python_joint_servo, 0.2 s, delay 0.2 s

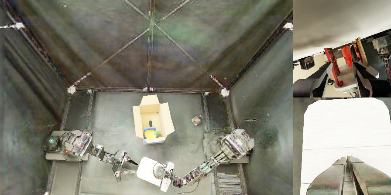R joints 37 9 26 -62 43 101, -165 -38 119, 24 68 -69, 94 -34 -1, 0. L joints -23 23 61 -6 -69 20, -134 80 49, -27 -92 -30, 87 -36 33, 39. Camera -234 23 1239, 44 -1 -90, 2 -100 1
right.servo_j([0.641, 0.157, 0.457, -1.084, 0.750, 1.766])
right.gripper.move(0.000)
left.servo_j([-0.404, 0.410, 1.072, -0.109, -1.202, 0.358])
left.gripper.move(0.039)

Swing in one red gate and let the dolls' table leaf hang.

right.servo_j([0.642, 0.163, 0.468, -1.063, 0.749, 1.756])
left.servo_j([-0.598, 0.376, 1.079, -0.439, -1.144, 0.510])
left.gripper.move(0.040)
